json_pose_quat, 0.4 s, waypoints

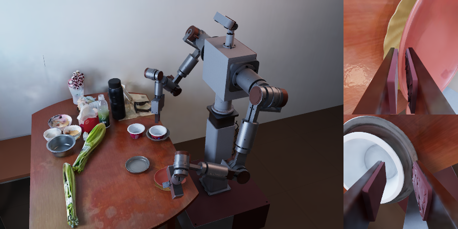R 371 -173 98, 12 17 -98, -55 -81 -21, 25. L 463 349 46, -5 -55 -84, -8 -83 55, 6. Camera 870 1474 1318, -28 -78 -56, -94 34 0
{"right": {"position": [0.371, -0.173, 0.098], "rotation": [0.101, -0.951, 0.290, -0.034], "gripper": 0.025}, "left": {"position": [0.463, 0.349, 0.046], "rotation": [0.286, 0.957, -0.043, -0.011], "gripper": 0.006}}

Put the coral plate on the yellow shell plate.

{"right": {"position": [0.449, -0.231, 0.122], "rotation": [0.099, -0.949, 0.297, -0.036], "gripper": 0.026}, "left": {"position": [0.463, 0.349, 0.040], "rotation": [0.287, 0.957, -0.043, -0.011], "gripper": 0.000}}
